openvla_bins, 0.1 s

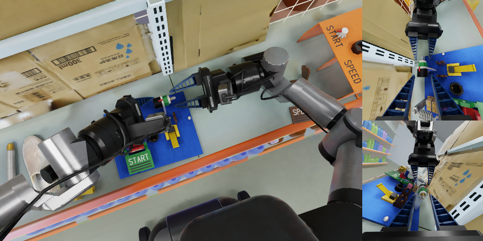R -14 -62 789, -96 29 -5, -25 -89 -39, 38. L -77 -35 765, 51 -43 75, 29 90 33, 40. Camera 846, 0 -19 -98

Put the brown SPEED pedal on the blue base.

129 127 128 128 128 128 98 127 128 127 128 128 128 101
